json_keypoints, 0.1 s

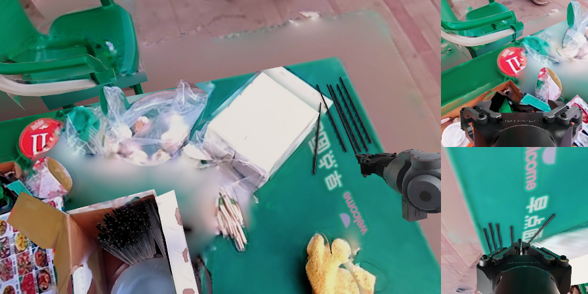R 533 -341 105, 62 -1 -79, 2 100 0, 5. L 666 567 158, 49 -31 -81, -50 -87 3, 102. Camera 163 106 1020, 46 -11 -88, -23 -97 0
{"right": {"points": [459.0, -339.9, 199.8, 532.7, -353.8, 105.3, 533.2, -328.9, 105.3]}, "left": {"points": [607.1, 604.8, 255.8, 635.7, 514.4, 160.3, 696.5, 619.9, 156.4]}}

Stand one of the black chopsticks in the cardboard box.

{"right": {"points": [460.1, -332.6, 208.5, 531.4, -341.2, 111.8, 532.0, -319.4, 112.7]}}
